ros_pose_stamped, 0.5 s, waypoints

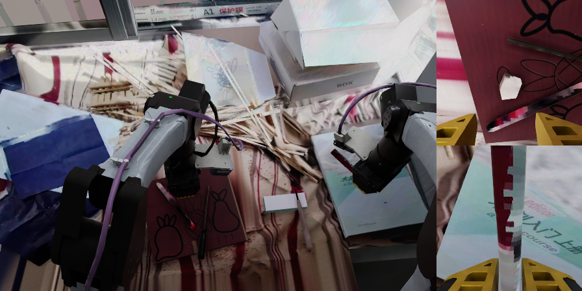R 321 -295 64, 0 5 -100, 59 -81 -3, 13. L 358 83 64, -3 1 -100, -100 -9 3, 42. Camera -4 42 864, 48 -4 -88, -8 -100 0
right_pose: {position: {x: 0.3211, y: -0.2952, z: 0.0640}, orientation: {x: -0.950, y: -0.311, z: -0.009, w: 0.021}}
right_gripper: {position: 0.0135}
left_pose: {position: {x: 0.3578, y: 0.0832, z: 0.0639}, orientation: {x: 0.738, y: -0.674, z: -0.013, w: 0.008}}
left_gripper: {position: 0.0417}

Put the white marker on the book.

right_pose: {position: {x: 0.3164, y: -0.3131, z: 0.0534}, orientation: {x: -0.953, y: -0.303, z: 0.000, w: 0.003}}
right_gripper: {position: 0.0000}
left_pose: {position: {x: 0.3543, y: 0.0803, z: 0.0642}, orientation: {x: 0.732, y: -0.681, z: 0.003, w: -0.001}}
left_gripper: {position: 0.0424}
